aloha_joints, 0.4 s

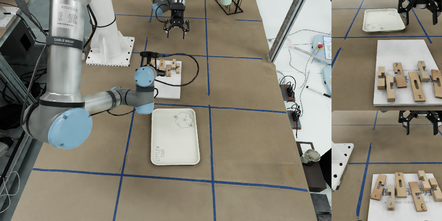R joints 30 -96 100 -3 119 2, 285 -279 122, 1 74 -67, 100 -3 -1, 87. L joints -31 -124 -80 -161 -120 -2, 397 -5 124, -2 -75 -66, -100 3 0, 88. Camera 409 -1138 998, -4 57 -82, 100 6 0
[-0.536, -2.172, -1.403, -2.804, -2.097, -0.032, 1.00, 0.531, -1.674, 1.751, -0.046, 2.068, 0.031, 0.99]

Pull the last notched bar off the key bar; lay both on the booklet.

[-0.541, -2.158, -1.424, -2.795, -2.103, -0.033, 1.00, 0.543, -1.686, 1.764, -0.045, 2.080, 0.032, 1.00]
